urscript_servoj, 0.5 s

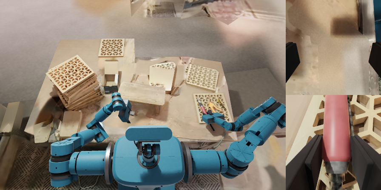R joints -14 37 105 94 -53 -46 -17, 467 -511 43, 67 14 -73, 21 -98 0, 27. L joints -121 -98 144 -114 -36 124 22, 386 123 167, -4 -21 -98, -99 17 0, 72. Camera -141 15 1314, 54 0 -84, -1 -100 -1
servoj([-0.2435, 0.6535, 1.8277, 1.6361, -0.9273, -0.8099, -0.3044]) # right
rq_move(160) # right
servoj([-2.1115, -1.7025, 2.5185, -1.9897, -0.6275, 2.1586, 0.3903]) # left
rq_move(0) # left

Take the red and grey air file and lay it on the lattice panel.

servoj([-0.2615, 0.6568, 1.8350, 1.6201, -0.9389, -0.8089, -0.2896]) # right
rq_move(255) # right
